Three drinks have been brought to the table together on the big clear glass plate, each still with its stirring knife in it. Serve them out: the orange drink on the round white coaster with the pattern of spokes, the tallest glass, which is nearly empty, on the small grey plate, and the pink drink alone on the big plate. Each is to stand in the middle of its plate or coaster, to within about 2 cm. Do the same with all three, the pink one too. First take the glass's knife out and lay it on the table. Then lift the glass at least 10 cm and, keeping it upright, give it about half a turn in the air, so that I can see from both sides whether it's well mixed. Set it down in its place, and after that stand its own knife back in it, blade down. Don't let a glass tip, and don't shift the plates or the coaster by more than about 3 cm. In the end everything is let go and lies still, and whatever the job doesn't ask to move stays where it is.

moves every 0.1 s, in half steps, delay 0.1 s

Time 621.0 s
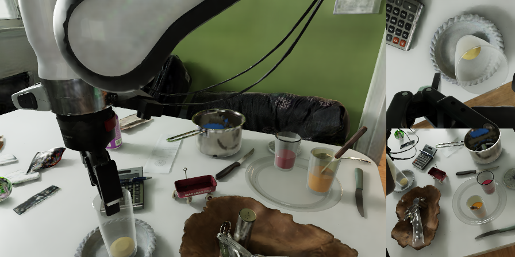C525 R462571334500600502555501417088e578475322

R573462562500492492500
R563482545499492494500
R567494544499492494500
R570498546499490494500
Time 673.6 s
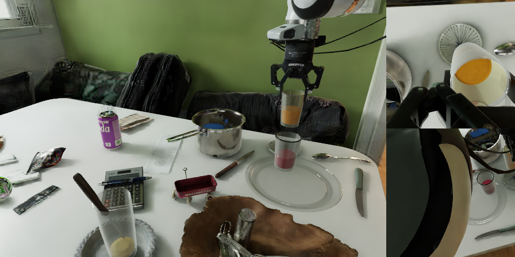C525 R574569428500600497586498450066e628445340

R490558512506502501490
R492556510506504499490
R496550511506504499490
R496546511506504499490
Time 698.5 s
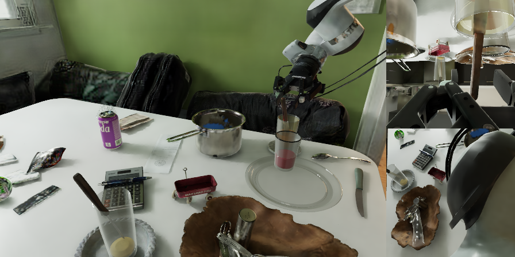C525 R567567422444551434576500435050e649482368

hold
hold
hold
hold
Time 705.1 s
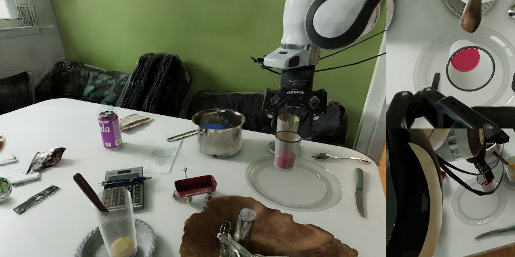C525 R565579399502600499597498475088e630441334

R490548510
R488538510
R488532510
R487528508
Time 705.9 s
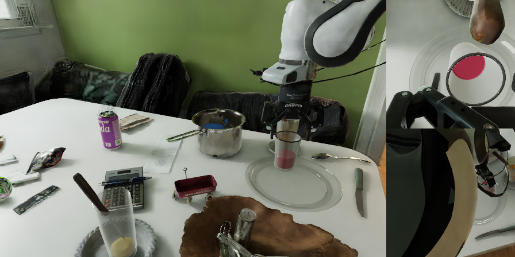C525 R565586399502600499597498475088e629444339

R489516508
R489514508
R489514508
R495512505503502504460
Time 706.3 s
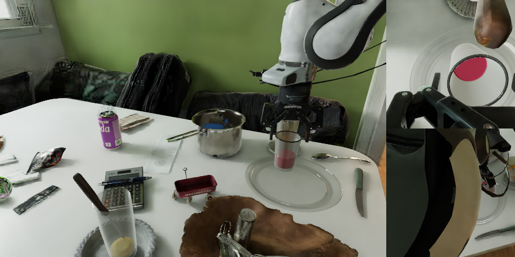C525 R564587400501600499597499475088e629445340

R500510500500500502460
R502504498500500500460
R502500498500500500460
R502500498500500500460
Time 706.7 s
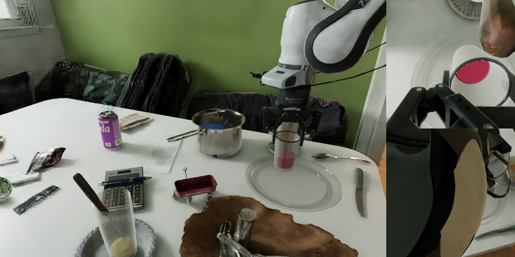C525 R564588400500600500597500475068e629446340

R502500498500500500460
R502500498500500500460
hold
R502476498
R502452498
R502424498
R503394495
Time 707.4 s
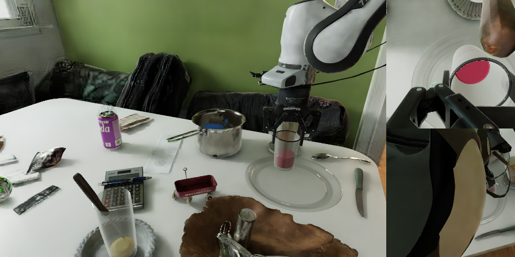C525 R563587401500600500597500474068e629444338

R508366488
R513348483
R516344466
R517348450
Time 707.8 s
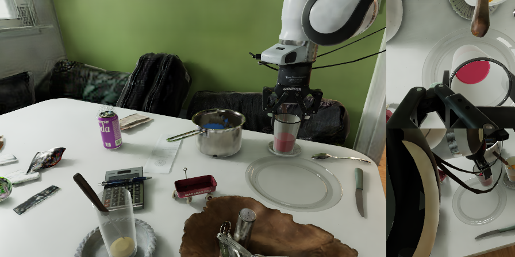C525 R562570401500600501596501473068e630438329

R516388434
R516430426
R519464427
R520484435
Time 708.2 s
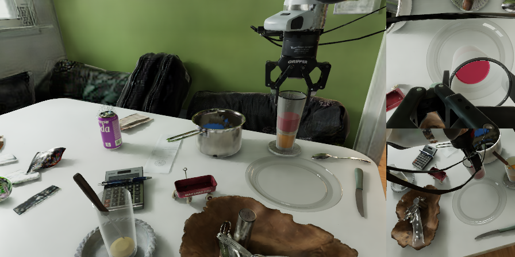C525 R561557394500600501596500473068e630433317

R517488452
R515488461
R510486466
R508484466
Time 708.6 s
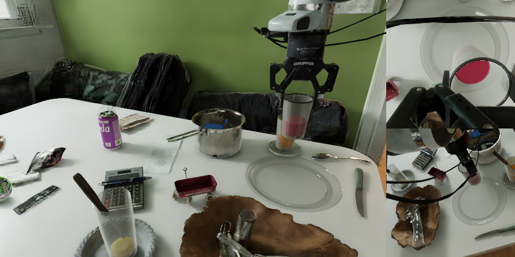C525 R562557389501600500596499473068e630431312

R505484464
R504484465
R504484467
R505484473500522502490
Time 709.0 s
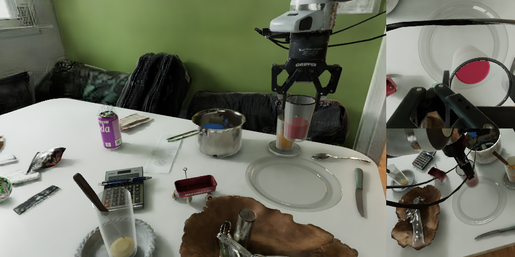C525 R562557386501600500596499473068e630431311

R504484479500546502490
R505486483500590502490
R503486485502622502490
R504488487502638502490
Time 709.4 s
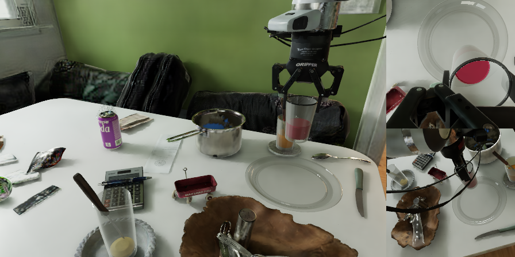C525 R563557385501600499581499442068e630430309

R504486487502608502490
R502486487502614502490
R502486489502622502490
R502486489502598502490
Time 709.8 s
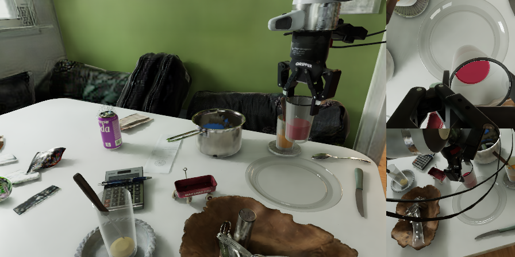C525 R563557385501600499533499406068e630430309

R504486489502608502490
R504486489502620502490
R504486489502598502490
R504486489502608502490
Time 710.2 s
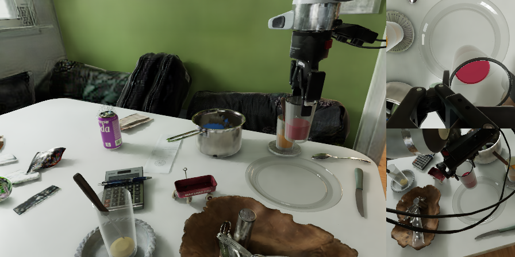C525 R562557385501600499479499402068e630430309

R504486489502618502490
R504486489502598502490
R506486489502608502490
R506486489502618502490
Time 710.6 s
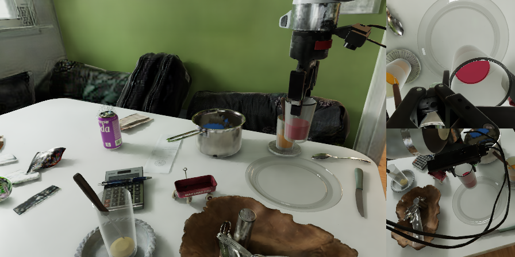C525 R562557385501600499432500427068e630430308

R506486491502596502490
R506486491502608502490
R506488491502612500490
R508488488502620500490
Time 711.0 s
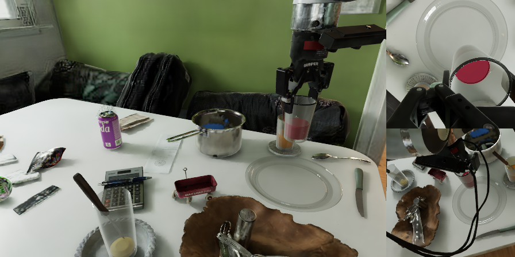C525 R562557385500600499403500474068e630430308

R508488488502602500490
R508488488502582500490
R508488490502552500490
R510488490502528500490
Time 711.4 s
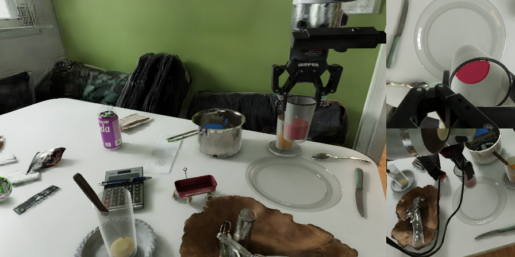C525 R562557384500600499402500519068e630430308

R510488490502514500490
R510488490502506500490
R510488490
R508488490
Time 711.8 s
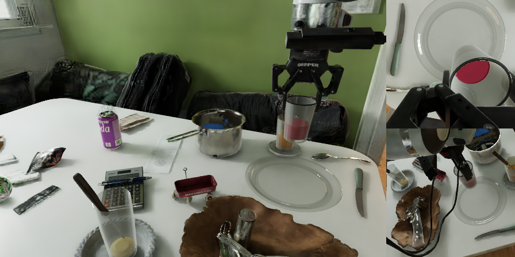C525 R562557384500600500403500524068e630430307

R509488492
R505490493
R503494493
R501498496
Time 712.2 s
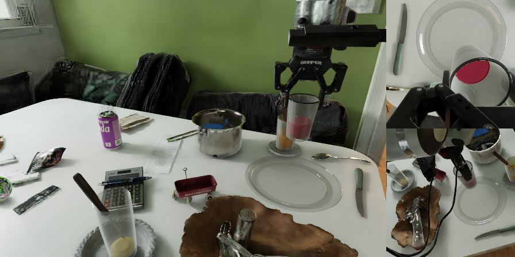C525 R563555384500600501403500525068e630430305

hold
R498502498
R496502499
R496502501
hold
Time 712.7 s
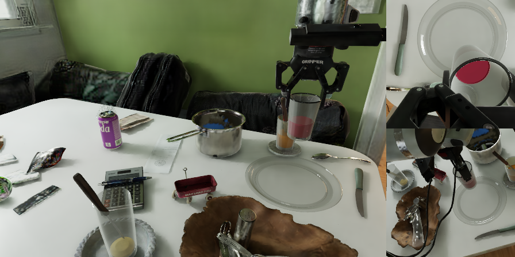C525 R563555383500600501403500526068e630429304

hold
hold
hold
hold
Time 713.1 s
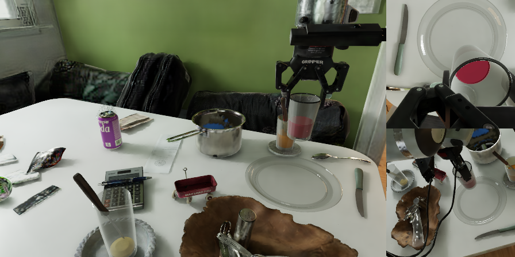C525 R563555383500600501403500525068e630429304

hold
hold
hold
hold
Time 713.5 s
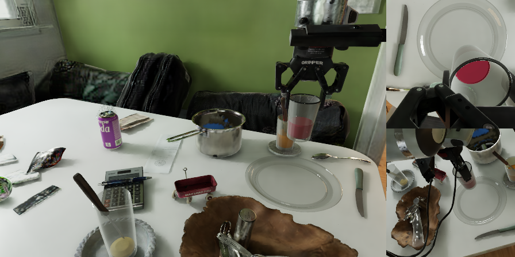C525 R563555383500600500403500525068e630430304

hold
hold
hold
hold
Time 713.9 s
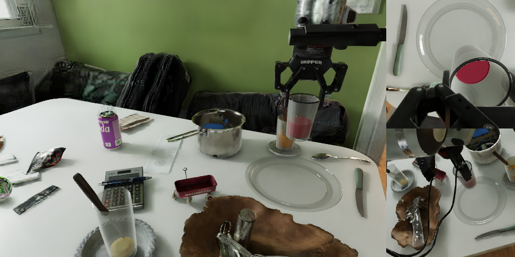C525 R563555384500600500403500525068e630430306

hold
R500528498
R500554498
R500582500
R501602504502502500490
R499590504
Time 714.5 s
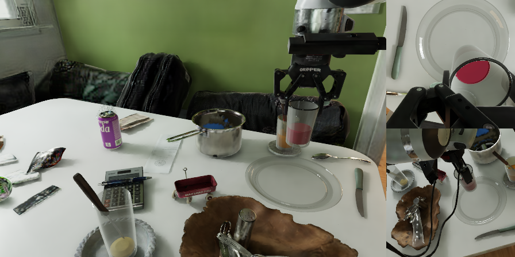C525 R563563383500600498403501523068e630431311

R499592504
R497586507
R499568506
R496566503
